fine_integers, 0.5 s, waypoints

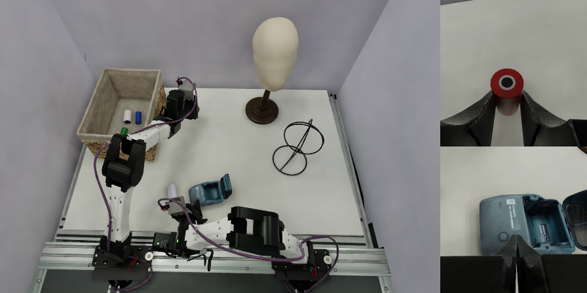R 183 61 57, 98 -3 -20, 6 -90 44, 0. L 592 92 88, 85 -33 -42, -31 -94 12, 26. Camera -134 -28 991, 51 1 -86, 2 -100 0
18276,6107,5679,21630,4777,17580,0,59242,9170,8783,24237,-2877,15132,2576

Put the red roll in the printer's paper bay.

17825,5624,2752,22498,5231,16320,0,49112,7992,9910,26024,-1768,11033,966
